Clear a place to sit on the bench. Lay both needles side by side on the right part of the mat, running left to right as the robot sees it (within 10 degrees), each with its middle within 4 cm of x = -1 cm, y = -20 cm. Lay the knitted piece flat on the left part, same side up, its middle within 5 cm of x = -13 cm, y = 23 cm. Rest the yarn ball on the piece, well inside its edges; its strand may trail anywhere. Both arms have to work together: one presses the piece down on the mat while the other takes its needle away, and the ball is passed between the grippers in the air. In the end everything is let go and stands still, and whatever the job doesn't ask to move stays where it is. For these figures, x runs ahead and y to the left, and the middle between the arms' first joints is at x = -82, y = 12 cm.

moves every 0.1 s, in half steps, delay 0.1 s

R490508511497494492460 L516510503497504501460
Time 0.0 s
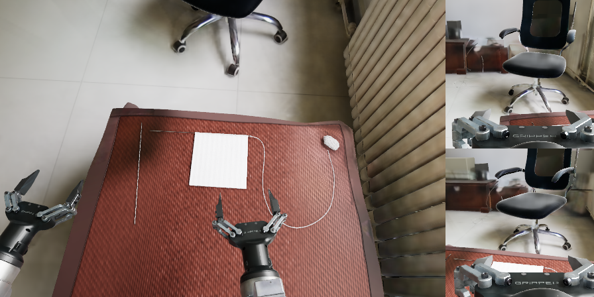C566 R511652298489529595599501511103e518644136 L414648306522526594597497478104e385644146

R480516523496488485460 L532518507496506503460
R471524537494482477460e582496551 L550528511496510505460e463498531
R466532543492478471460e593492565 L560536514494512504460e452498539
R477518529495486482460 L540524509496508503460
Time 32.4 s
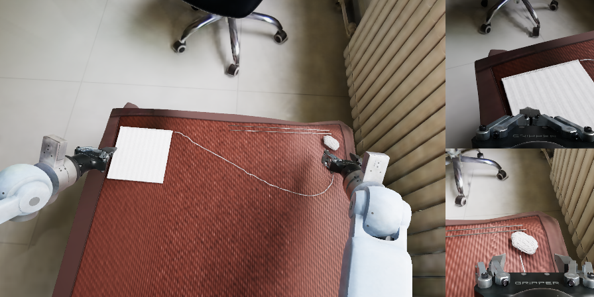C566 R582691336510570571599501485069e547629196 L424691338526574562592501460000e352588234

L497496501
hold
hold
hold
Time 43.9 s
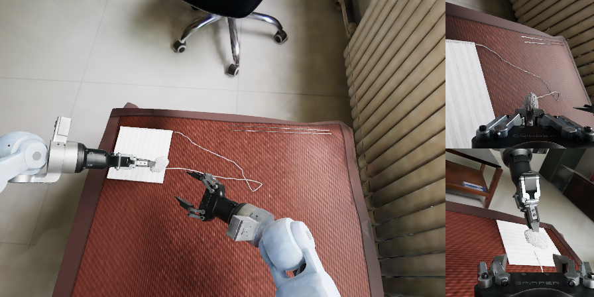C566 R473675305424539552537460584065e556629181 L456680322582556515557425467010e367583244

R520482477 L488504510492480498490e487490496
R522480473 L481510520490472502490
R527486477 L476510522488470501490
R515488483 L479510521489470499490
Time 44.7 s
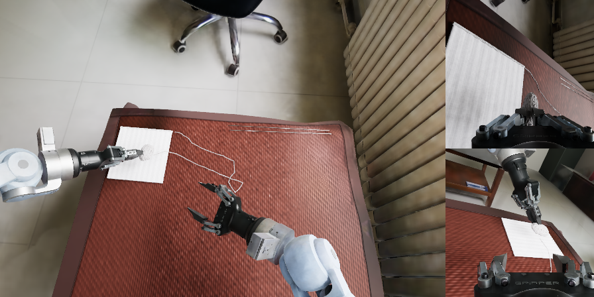C566 R481671298424539552537460584065e563626173 L446686333569560541564423505010e359584240

R499494502 L481522520488468501490e486540478
R499496502 L484522519489468499490e486552473
L491522514491474496490
L497520510493480496490
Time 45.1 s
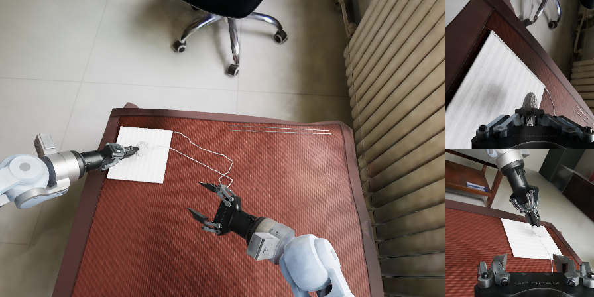C566 R481671298424539552537460584065e563626173 L441691337557564551561425526010e357590236

L498522508496490500490
L498524504e508542484
L496520503e502546479
L498516499
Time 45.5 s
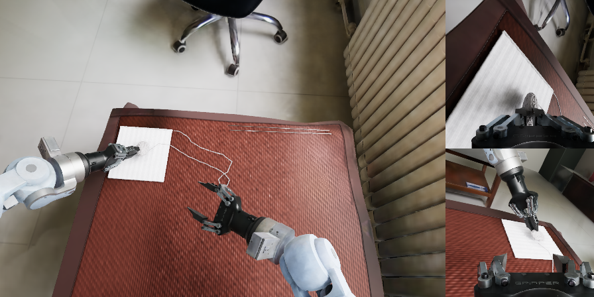C566 R481671298424539552537460584065e563626173 L440695339554566552560426531010e358595235

L503510499
L503508499
L501504498500500500521e499518488
L500502496500500500521e495518487
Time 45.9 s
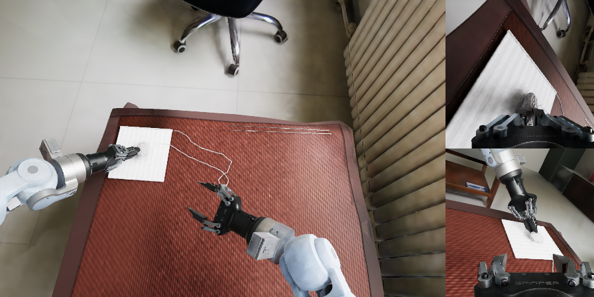C566 R481671298424539552537460584065e563626173 L440696339554565553559426532011e359599233

L494498490500500500517
L489492486500502500505
L478482476
L475474470
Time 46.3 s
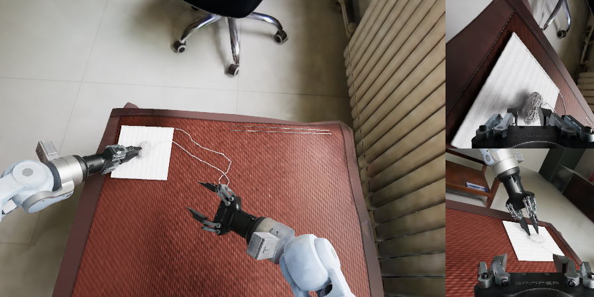C566 R481671298424539552537460584065e563626173 L437695337554565553559426532029e356600230

L485478480e468502473
L493476483e476506475
L494478479
L486480482
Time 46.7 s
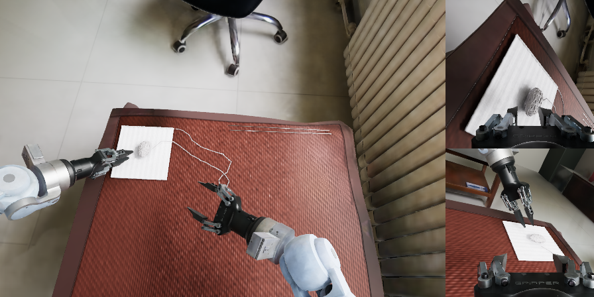C566 R481671298424539552537460584065e563626173 L433691333554565553559426532029e349599226

L494482486
L495484488
L495486491
L496486494
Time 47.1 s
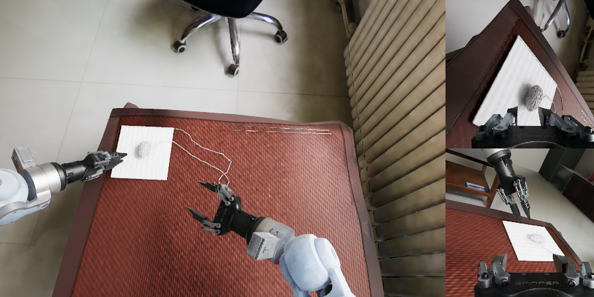C566 R481671298424539552537460584065e563626173 L431688330554566552559426532029e345597223

L496486494
L495484496e489504486
L497488496e491506487
L502494496
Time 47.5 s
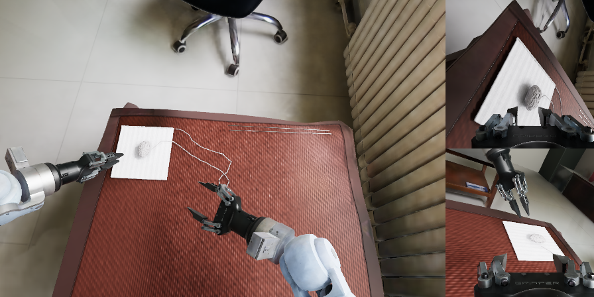C566 R481671298424539552537460584065e563626173 L429686329554565553559426532029e343597221

L502500496
hold
hold
hold
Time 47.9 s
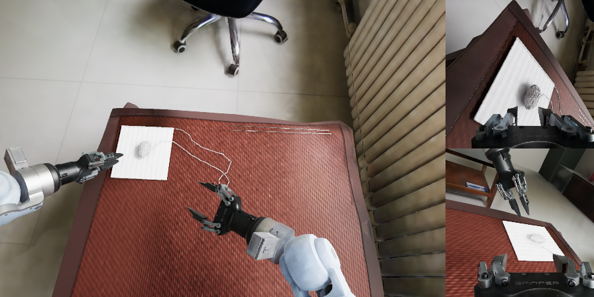C566 R481671298424539552537460584065e563626173 L429686329554565553559426532029e343597221

hold
hold
hold
hold
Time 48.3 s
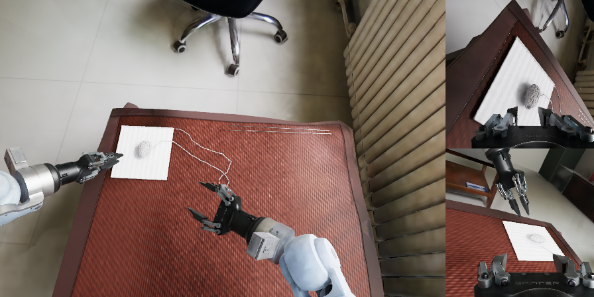C566 R481671298424539552537460584065e563626173 L429686328554565553559426532029e343597221

hold
hold
hold
hold
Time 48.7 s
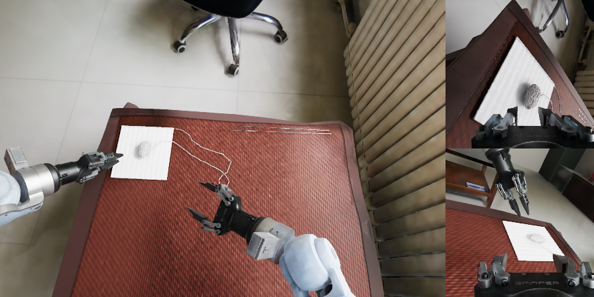C566 R481671298424539552537460584065e563626173 L429686328555565553559426532029e343597221

hold
hold
hold
hold
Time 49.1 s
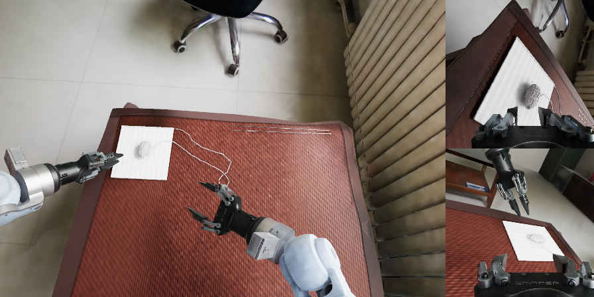C566 R481671298424539552537460584065e563626173 L429686328555565553559426532029e343597221

done
